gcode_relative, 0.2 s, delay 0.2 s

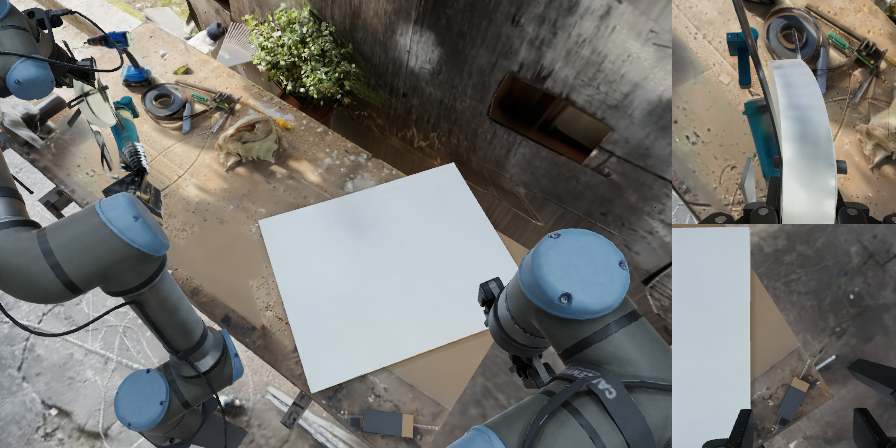R 355 -146 556, 14 -11 -98, -62 -79 0, 65. L 473 925 419, 35 17 -92, 67 -74 11, 28. Camera 85 -30 1200, 42 26 -87, 53 -85 0

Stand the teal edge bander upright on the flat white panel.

T1 G91 G1 X0.0 Y0.0 Z0.0 A0.0 B0.0 C0.0 S65.3
T2 G91 G1 X1.1 Y-7.5 Z-0.2 A0.1 B0.0 C-0.7 S0.5
